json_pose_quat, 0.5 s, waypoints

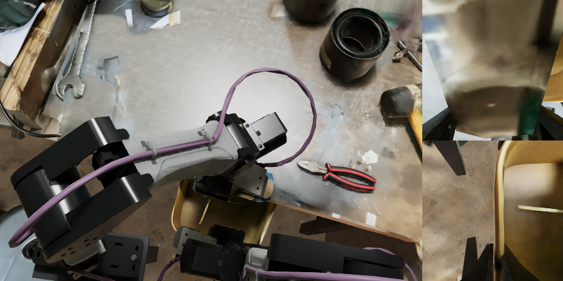R 47 3 -71, 21 32 -93, 98 -13 17, 4. L 187 16 12, 4 12 -99, -99 16 -2, 64. Camera 33 2 785, 27 4 -96, 13 -99 0
{"right": {"position": [0.047, 0.003, -0.071], "rotation": [0.049, -0.729, -0.656, -0.187], "gripper": 0.004}, "left": {"position": [0.187, 0.016, 0.012], "rotation": [0.052, -0.648, 0.759, 0.032], "gripper": 0.064}}

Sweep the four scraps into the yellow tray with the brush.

{"right": {"position": [0.014, 0.006, -0.073], "gripper": 0.000}, "left": {"position": [0.198, 0.033, 0.041], "rotation": [0.054, -0.649, 0.758, 0.033], "gripper": 0.024}}
